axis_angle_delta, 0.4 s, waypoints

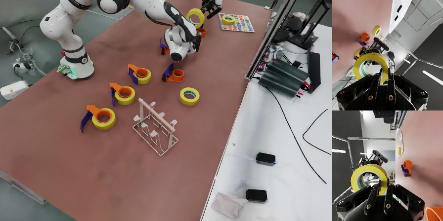R 511 42 210, -7 100 1, 0 1 -100, 22. L 540 83 296, 4 -100 0, 64 3 77, 21. Camera 851 -1134 873, -22 55 -80, 89 45 6

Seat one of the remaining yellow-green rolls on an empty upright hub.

right position: 0.0 0.0 0.0; rotation: 0.87 -0.46 0.18 0.1; gripper: 0.0
left position: -0.1 -0.2 -0.1; rotation: 0.70 0.24 -0.67 0.1; gripper: 5.2
